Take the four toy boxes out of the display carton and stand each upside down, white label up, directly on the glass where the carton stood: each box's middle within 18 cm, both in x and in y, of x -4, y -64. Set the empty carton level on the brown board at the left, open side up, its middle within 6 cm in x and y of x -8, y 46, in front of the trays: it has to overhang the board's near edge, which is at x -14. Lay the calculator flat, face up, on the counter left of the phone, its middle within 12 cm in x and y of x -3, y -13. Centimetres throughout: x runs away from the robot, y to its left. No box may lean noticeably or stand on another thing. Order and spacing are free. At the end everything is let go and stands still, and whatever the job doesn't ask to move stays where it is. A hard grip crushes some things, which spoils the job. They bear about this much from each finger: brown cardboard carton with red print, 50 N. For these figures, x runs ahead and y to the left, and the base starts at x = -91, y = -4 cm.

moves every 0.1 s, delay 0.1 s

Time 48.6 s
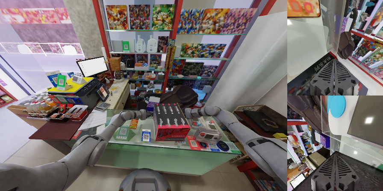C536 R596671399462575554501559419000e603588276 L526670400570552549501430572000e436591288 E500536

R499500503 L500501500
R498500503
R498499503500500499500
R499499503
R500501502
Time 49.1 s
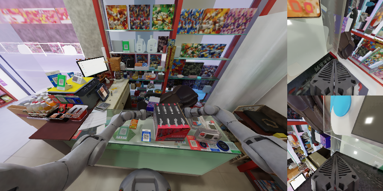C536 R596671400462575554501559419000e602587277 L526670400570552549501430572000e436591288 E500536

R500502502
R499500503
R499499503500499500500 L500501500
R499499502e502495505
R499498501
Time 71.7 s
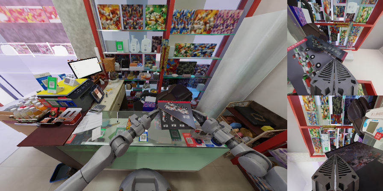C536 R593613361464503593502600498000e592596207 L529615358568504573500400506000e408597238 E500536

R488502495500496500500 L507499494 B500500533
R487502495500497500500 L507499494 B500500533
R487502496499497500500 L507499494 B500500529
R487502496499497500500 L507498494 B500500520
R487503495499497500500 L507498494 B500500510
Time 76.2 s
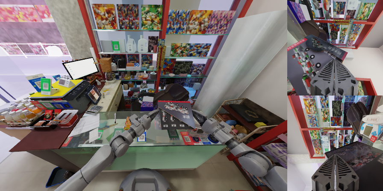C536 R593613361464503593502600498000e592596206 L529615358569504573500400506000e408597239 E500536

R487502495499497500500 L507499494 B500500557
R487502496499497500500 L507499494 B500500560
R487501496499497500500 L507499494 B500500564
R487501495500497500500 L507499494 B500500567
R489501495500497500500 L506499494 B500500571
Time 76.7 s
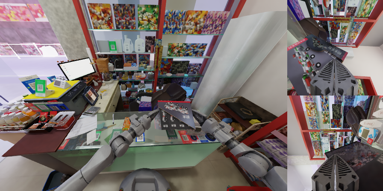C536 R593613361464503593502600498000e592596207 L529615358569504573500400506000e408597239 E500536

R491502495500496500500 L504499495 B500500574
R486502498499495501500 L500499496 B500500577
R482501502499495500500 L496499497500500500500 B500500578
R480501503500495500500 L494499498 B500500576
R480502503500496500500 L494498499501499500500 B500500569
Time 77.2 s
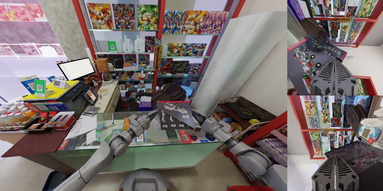C536 R589613363461502592502600498000e594596209 L526615358567504574500400506000e407597237 E500536

R480502502499496500500 L495499499 B500500554
R481502501499496500500 L495500499500499500500 B500500534
R481502501499495500500 L495500499 B500500517
R482502500500495500500 L496499499500499500500 B500500507
R483502499500496500500 L497499499
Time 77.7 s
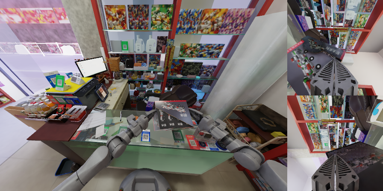C536 R587613365459502591502600498000e594597210 L524615358567504574500400506000e406596237 E500536

R483502499499496500500 L497498499
R484502499499496500500 L497498499501499500500
R485502498500496500500 L498498499
R485502498500496500500 L498498499
R485502498499496500500 L498498499
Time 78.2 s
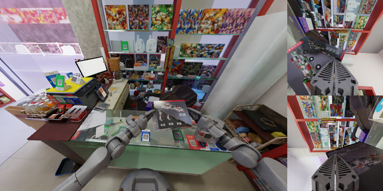C536 R585613366458502591502600498000e594597212 L522615358565504576500400505000e406595236 E500536

R485502498499496500500 L498498499
R486502497499497500500 L499498499500500500500
R487501497500497500500 L500498499
R487501497500497500500 L500498499
R487502497500497500500 L499498499
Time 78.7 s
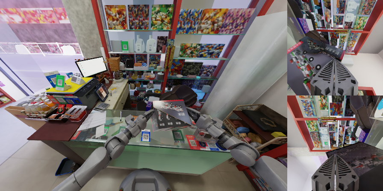C536 R584613367457503590502600498000e594598213 L520615359565504576500400505000e405595235 E500536

R487502497499497500500 L499498499500500500500
R487501498499497500500 L500498498e503502494
R487501498500497500500 L500498498
R488501498500497500500 L501498498501500500500
R488501498500497500500 L501498498
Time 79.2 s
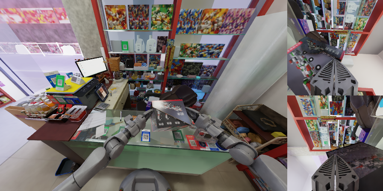C536 R582613368456503590502600498000e594598214 L519615359564504577500400506000e405595234 E500536

R488501498500497500500 L501498498
R487501498500497501500 L500498498
R488501497499497501500 L501499498500500501500
R489501496499497500500 L502499498
R489501496500497500500 L502498498
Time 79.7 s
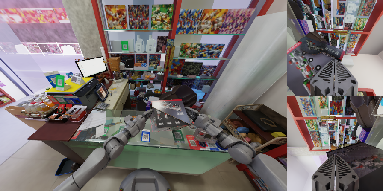C536 R582614369456503590502600498000e594598215 L518615359564504577500400506000e405595233 E500536

R490501496 L502498498
R490501495 L502498498
R489501495 L502499499
R489501495 L502499499
R489501495 L502498499
R489501495 L502498499
R489501495 L502499499
R489501495 L502499499
R489501495 L502498499
R489501495 L502498499
R489501495 L502499499
R490501489499497500500 L503499493
R490501483498497500500 L503499487500500500500
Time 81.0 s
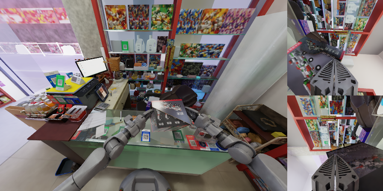C536 R582614368456502590502600498000e594598214 L518615359563505577500400506000e405595233 E500536

R490502480498497500500 L504499483499501500500
R490502479498497500500 L504500482499501500500
R489503481498497500500 L504500485
R489503481498497500500 L504501485499500500500
R490504479497497500500 L504501483498501500500
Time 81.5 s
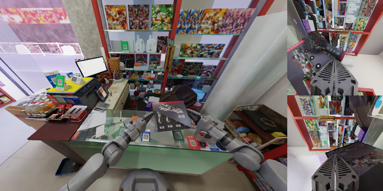C536 R582613362456504590502600496000e594596209 L519615353563505577500400507000e405594228 E500536

R490505478497497500500 L505501482
R490505478497497500500 L504502482498501500500
R490505478497497500500 L504502482
R489505482498497500500 L504501486
R489506482498497500500 L504502486499501501500
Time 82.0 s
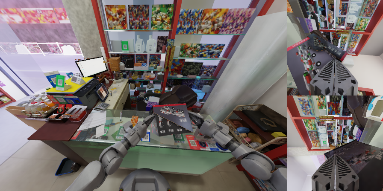C536 R583614355456507589503600493000e594593203 L520615346563507577499401510000e404592223 E500536

R490507480498497500500 L504503484498501500500
R490508478497497500500 L504504482e503498484
R490508478497497500500 L504504482498501500500e503498483
R490509478497497500500 L505504481
R490508482497497500500 L505503485
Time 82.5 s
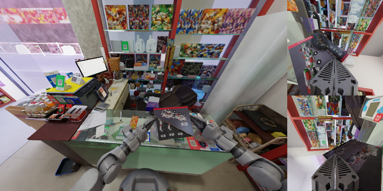C536 R583615349456509589502600491000e593590198 L520617339563509577499401513000e404591218 E500536

R490508482497497500500 L504504486499501501500
R490509481497497500500 L505504484
R490510479497497500500 L505505482498501500500
R490510478497497499500 L505506482
R491510478497497499500 L505506481498501500500
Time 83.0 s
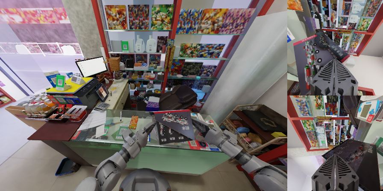C536 R584617343456511589502599489000e592588193 L521618333563511577499401515000e404589214 E500536

R490509482497497500500 L504504485
R490510482497497500500 L504505486
R490510481497497499500 L505506484499501500500
R490511479497497499500 L505507483498501500500
R490512479497497500500e494497493 L504507482
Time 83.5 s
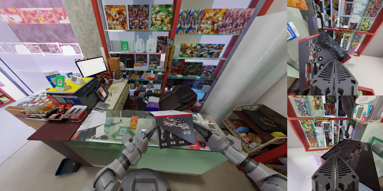C536 R585619337456513589503599487000e590585189 L521621327563512577498402517000e404587210 E500536

R490511479497497500500e494497493 L504507482498501501500
R491509483497497500500 L505505486
R491512485497497500500 L505508489 B500500506
R491515486497497500500 L505511490499502500500
R491518485497497500500 L505514490498502500500
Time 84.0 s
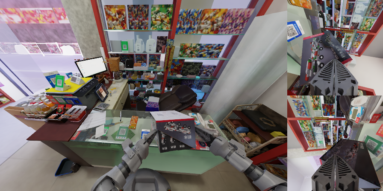C536 R585622331456515589503599484000e589584186 L522624322563514576498402519000e404586207 E500536

R492520485496498500500 L506517489497502500500
R492518486497498500500 L506517489497502500500
R491512489498498501500 L505511492
R491510495498498501500 L505510498e505504498
R491512499497498501500 L506511503498502500500e506506501 B500500507
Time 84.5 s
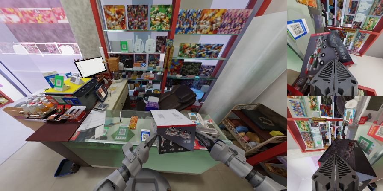C536 R586629328457519588504598481000e588584186 L523630319564516575498403522000e404586207 E500536

R491513502497498501500 L505513506497502500500 B500500505
R491513503497499501500 L505512506497503500500
R492513503497499500500 L506512506498503500500
R491509501 L506509505
R492509502498498501500 L506508505498502500500
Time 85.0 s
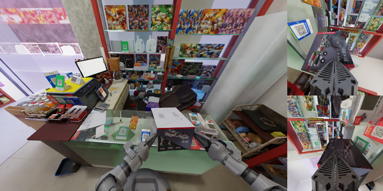C536 R587635330458523588504597477000e588585188 L523636323565519573499404527000e406589210 E500536

R492510504497499501500 L507509506497502500500
R492511506497499501500 L507510507498503500500
R493510506497499501500 L507509508498503499500
R493510506497499501500 L508509507497503499500
R492508505 L507507506498502499500
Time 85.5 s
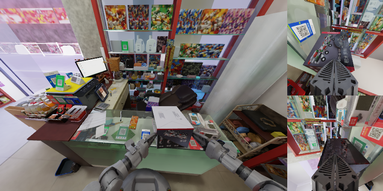C536 R587641333460527587503596472000e588587190 L524641327566523571499405531000e407591214 E500536

R492508506497498500500 L507506507498502499500
R493509507496498500500 L508507508497502499500
R493508508497499501500e499507509 L508507509497503500500
R493508508497499501500e498507509 L508507509497503500500
R492507508497499501500 L507505509497502499500
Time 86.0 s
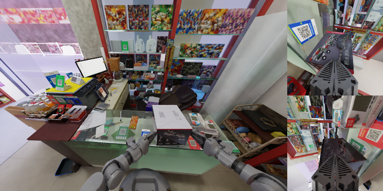C536 R588646337461532586504594466000e589590194 L524646332567527569500407536000e408594219 E500536

R493506508497499501500 L508505509497502499500
R493507508497499501500 L508506509497503499500
R493507508497499501500 L508506509497503499500
R492504506 L507503506e507506505
R493505505499499501500 L508504504e508506504
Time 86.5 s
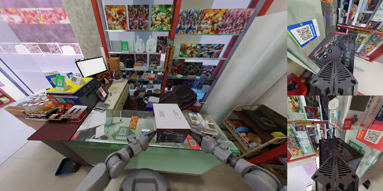C536 R589650341462537585503592461000e590592198 L525651337568530566500409542000e409596225 E500536

R492509504498499501500 L508508504499502499500
R492506502 L507505503
R492504501 L507503501
R491506500 L507506500499502499500
R496504500 L500504499
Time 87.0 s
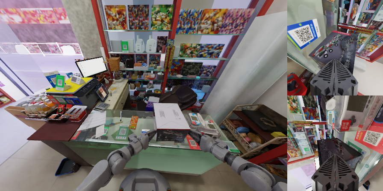C536 R590653343463538585502591460000e590593200 L526654340569530565500409543000e411598227 E500536

R501503499 L493503498
R506502498 L487502498
R507500505499498499500 L488502503499500501500
R508498512500499497500 L489502509
R507498515500499496500 L491501512499499501500
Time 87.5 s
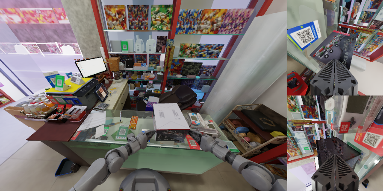C536 R591654344460539583503591459000e593594203 L523654340571530564499410544000e409597228 E500536

R507500515500499496500 L490501515
R507500516500499496500 L490501515499499502500
R506500511 L492502511e502502501
R505500511500499498500 L494501513499499501500e504503502
R503501512500499497500 L497501515498499501500
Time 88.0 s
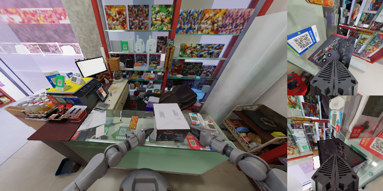C536 R593653351460540582509591460000e595595208 L521653345570532564500411545000e409597231 E500536

R502500514500499496500 L496500519
R502499515500499496500 L495499520499498501500
R503498516500499496500 L494500520499497501500
R504499516500499496500 L494501520499497501500
R504500514500499497500 L495501519
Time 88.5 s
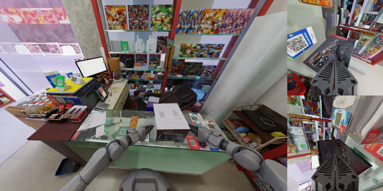C536 R592653357460542581515590460000e597596214 L521653351569534564500412547000e411599234 E500536

R504500511500499497500 L496501515499499501500
R504500510 L496502514498499501500
R503500510500500497500e499504510 L496502513
R504501510 L496501514
R503499509501500498500 L496502513499498501500
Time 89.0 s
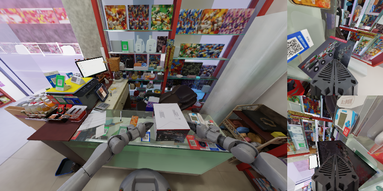C536 R593652362460544581519590460000e599597218 L521652357569535564500413548000e412599238 E500536

R502500508 L496502511
R501500507500499498500 L496502510
R502500506 L496503509499499501500
R503501505 L497503509
R502501505500499498500 L497502508498499501500
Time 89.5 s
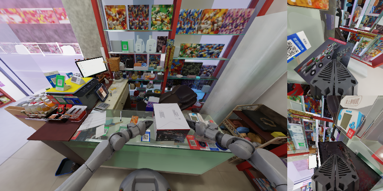C536 R593652366461544581521590461000e599598222 L521652361568536564499413549000e413600241 E500536

R502501505 L496502508
R501500504 L496501508
R501501503 L496501508
R501502503 L496502507
R502502503499500498500 L496503506
